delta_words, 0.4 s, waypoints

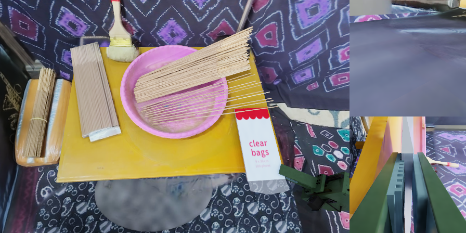R 261 511 90, -91 3 42, -3 -100 2, 5. L -488 183 164, -7 62 78, 5 78 -62, 86. Camera 782, 2 91 41, 100 -2 0

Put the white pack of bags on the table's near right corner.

R left 1 down 4 near 8 tipaway 1 close 5
